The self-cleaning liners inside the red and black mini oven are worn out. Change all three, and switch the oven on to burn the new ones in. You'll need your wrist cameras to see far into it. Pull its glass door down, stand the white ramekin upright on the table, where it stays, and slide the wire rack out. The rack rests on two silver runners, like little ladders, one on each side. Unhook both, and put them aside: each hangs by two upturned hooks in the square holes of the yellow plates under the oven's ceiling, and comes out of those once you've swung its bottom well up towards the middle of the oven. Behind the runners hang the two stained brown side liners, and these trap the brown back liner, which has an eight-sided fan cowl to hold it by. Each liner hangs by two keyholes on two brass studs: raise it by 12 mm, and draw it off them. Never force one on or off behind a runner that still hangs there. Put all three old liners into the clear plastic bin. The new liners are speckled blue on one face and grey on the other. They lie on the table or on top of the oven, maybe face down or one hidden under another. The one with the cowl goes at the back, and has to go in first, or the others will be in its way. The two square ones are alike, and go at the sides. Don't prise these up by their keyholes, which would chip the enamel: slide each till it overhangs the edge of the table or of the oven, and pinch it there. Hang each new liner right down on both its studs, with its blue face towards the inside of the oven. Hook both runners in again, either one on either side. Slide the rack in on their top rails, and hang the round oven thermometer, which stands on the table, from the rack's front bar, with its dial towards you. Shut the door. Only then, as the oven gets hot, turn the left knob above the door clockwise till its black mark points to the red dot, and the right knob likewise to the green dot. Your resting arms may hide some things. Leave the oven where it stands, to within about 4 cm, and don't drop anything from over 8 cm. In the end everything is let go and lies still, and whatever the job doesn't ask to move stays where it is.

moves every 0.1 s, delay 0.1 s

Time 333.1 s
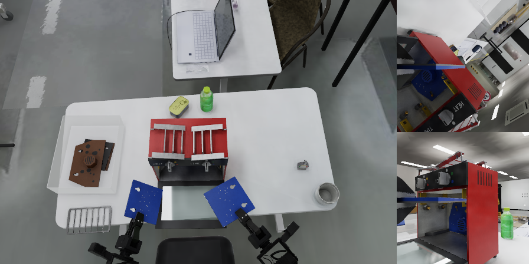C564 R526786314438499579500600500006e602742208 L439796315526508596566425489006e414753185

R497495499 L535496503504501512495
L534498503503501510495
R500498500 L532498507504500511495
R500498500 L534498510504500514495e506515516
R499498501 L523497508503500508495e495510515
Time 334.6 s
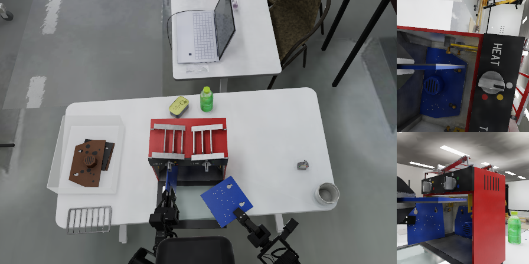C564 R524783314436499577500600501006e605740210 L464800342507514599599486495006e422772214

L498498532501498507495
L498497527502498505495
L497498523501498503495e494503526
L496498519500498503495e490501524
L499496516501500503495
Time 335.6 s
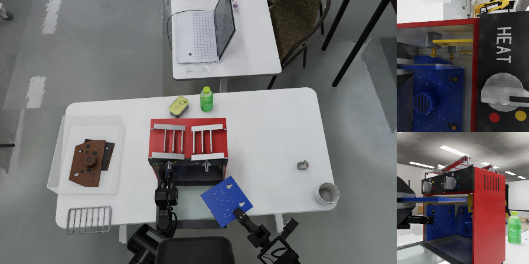C564 R524783314436499577500600501006e605740210 L461802359501515599600497499006e419775231

L500497509
L500498506
L501497503
L501497501
L501497501
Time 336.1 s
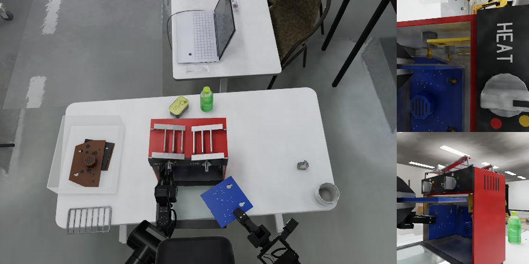C564 R524783314436499577500600501006e605740210 L461802361501515599600499499006e418775234

L501497501
L501497501
L501497501
L501498501
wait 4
L496500501500499501495
L493499502
L490499502
L488499501
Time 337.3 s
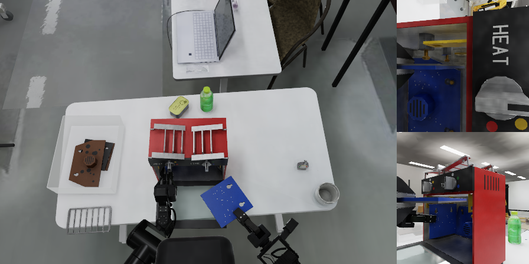C564 R524783314436499577500600501006e605740210 L459801362500514599600499500006e417774234

L489501500
L490502499e489497502
L493502498e490497503
L497502499
L500503500
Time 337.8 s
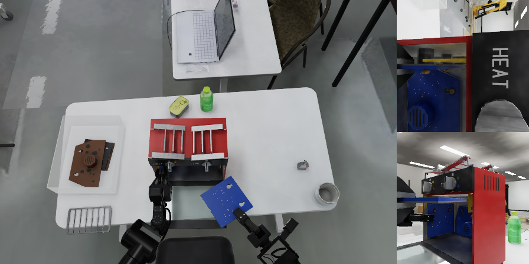C564 R524783314436499577500600501006e605740210 L455801362500514599600499500006e414774234

L500505500
L500506500
L500506499
L500506499
L500504499501500501514
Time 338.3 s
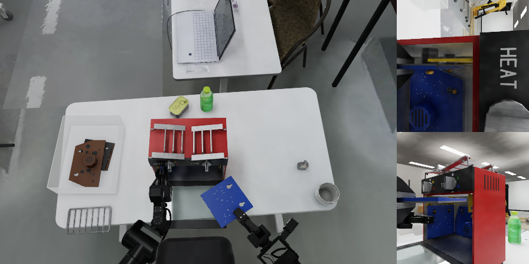C564 R524783314436499577500600501006e605740210 L455803362500514599600499500006e414774235

L500503499500500501505
L500503499
L500502500
L500502500
L500502499
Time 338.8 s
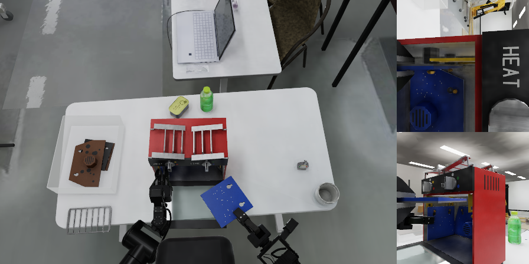C564 R524783314436499577500600501006e604741210 L455803362500514599600500500011e415774235

L500503499
L500502499
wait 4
R496503501502502494495 L499500491
R492506502505505488495 L499500482
R489505502506506486495 L499500472
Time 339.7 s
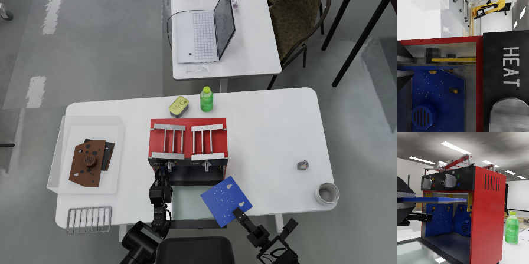C564 R523785314438502578510599505006e602742208 L455803359500514599600500500011e413773232

R488505503505506486495 L499499467
R488504503505506487495 L498497468500501496513
R489505503506507487495 L497496470499503492513
R489505503506507486495 L494494475498505487509
R489507503505507486495 L492493478498506483500
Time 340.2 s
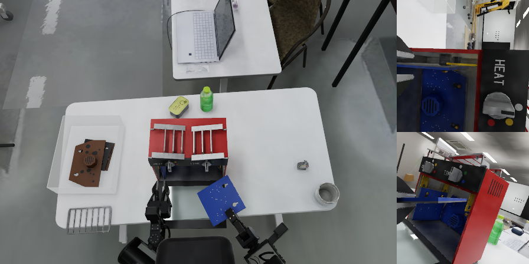C564 R518788315448508585538592514006e592749203 L455801344505515599599488496023e408770221

R489506504505506486495 L491493481498505482500
R489507504505506487495 L491494481498505483500
R489506504506506486495 L492493482498505484500
R489507503506507486495 L492493482498505484500
R489507503505507486495 L492493482499506484500
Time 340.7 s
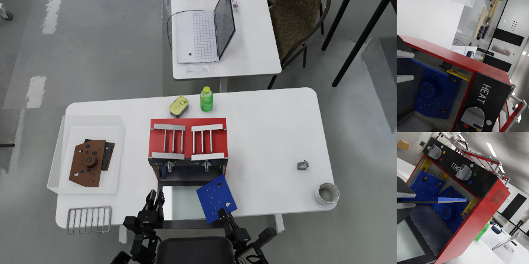C564 R512791316460510591563576519006e580756201 L452798335519513597589457488023e400764213

R488508503505507486495 L492493482499506484500
R489507506506507485495 L492494484497505484500
R489508509505507484495 L493493485496505484500
R490507513504506485495 L493493486496506484500
R491506516503505486495 L493494486496506485500
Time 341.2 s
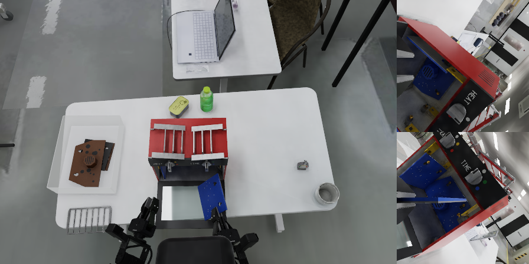C564 R507794319473510596582555518006e569761201 L449795328531509595572433483023e393757208

R492507522502505486495e494516525 L493494488495506486500e484483494
R493506526502505486495e498517531 L493494490494507485500
R493504531503504484495 L493494491493507486500
R494505534502504484495 L494494491493507486500
R495505537501505485495e495515538 L495494491494507487500
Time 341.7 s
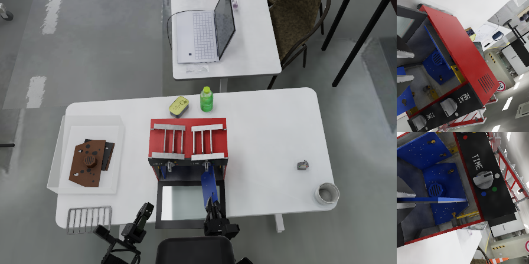C564 R503798332485511598596527511006e563769214 L446792322546508589545412484023e384748207

R497504539501505485495e499513543 L494495491494506487500
R498500529501502490495 L496496494496504492500
R503500528501502493495 L497496495496504492500
R506504531500503492495 L496495494495505489500
R507502529500503493495e506504532 L496496495496505492500
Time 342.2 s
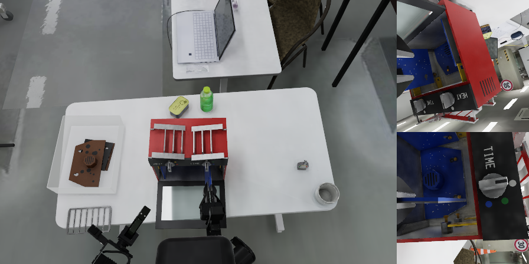C564 R503801345493513599599510506006e561773227 L445791318554506584527404489023e378741209

R507499525500502496495e510502532 L497497496497504494500
R506501523500501495495 L497497496497503494500
R507501521500502496495 L496498497497502495500
R505501517500501497495 L497499498498502496500
R505500514500501498495e507499519 L498499498499502497500
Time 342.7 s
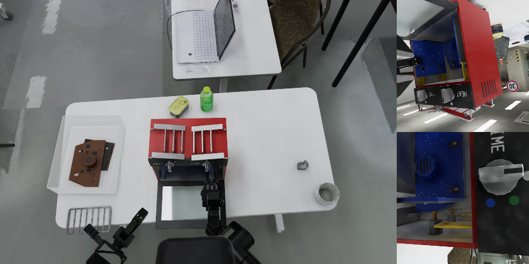C564 R505801357497513599600502503006e561774239 L444789316559503581514401494023e374736211

R504501511500501498495e509498519 L498499499499501498500
R503500510 L498499499499501498500
R503500507 L498499499
R502501503 L497499498498502495500
R502501501e507498508 L496497495496504492500
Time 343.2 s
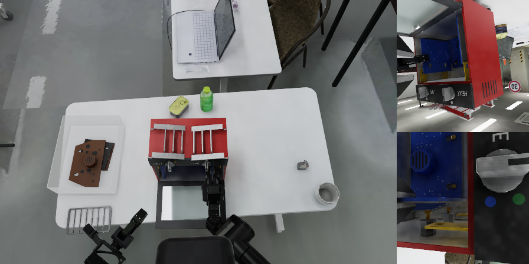C564 R506801361498513599600500502006e563774244 L443789315561502579509401496023e372735212

R502501501e508498509 L495497495496504491500
R502499501 L496498497498503495500e498496502
R502500501 L498500499
L498500501
hold
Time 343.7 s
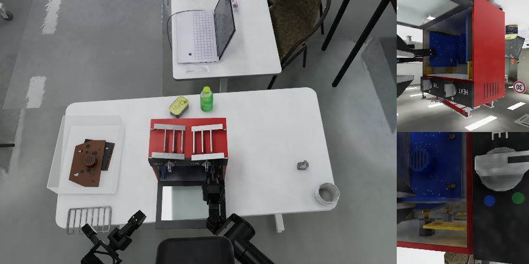C564 R506801361498513599600500502006e564774246 L442788313565499576499400499023e371732214

hold
hold
hold
hold
R503499501501501499495
R506499502
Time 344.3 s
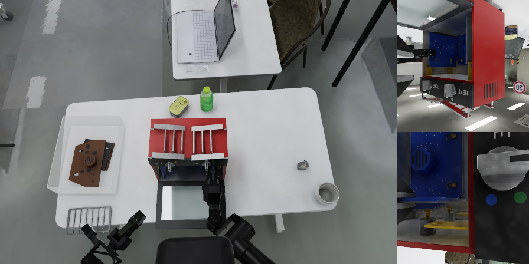C564 R507801361499513599600500501006e565773246 L442788313565499576500400499023e371733214

R508499501
R510499501
R511499500
R510501499e511497502
R507501499e510497503
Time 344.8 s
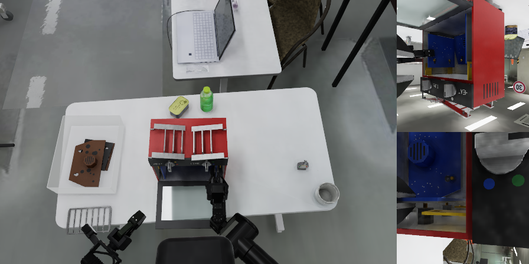C564 R511801362499513599600500501006e567773247 L442788314565499576500400499023e371733214

R503501500
R500501500
R500504500
R500505500
R500506501
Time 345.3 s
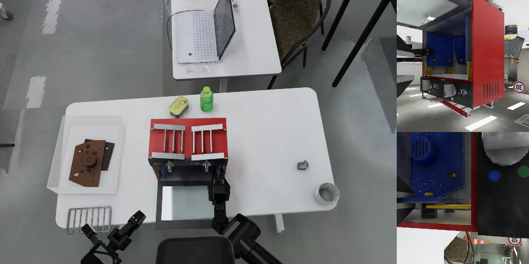C564 R511802362499512599600500501006e569772247 L442788314565499576500400499023e371733214

R500506500
R500504500500500499514
R500501500500500500505
hold
hold
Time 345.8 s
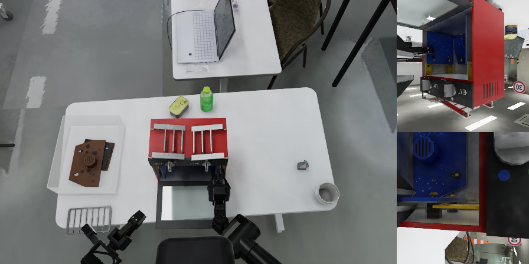C564 R512804362499512599600499501012e568773247 L442788314565499576500400499023e371733213

hold
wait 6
R499501493 L505487506500495501491
R499501487 L510474513500491502491
R500501484 L513469512501491502493
R500501479 L513470512501490502500
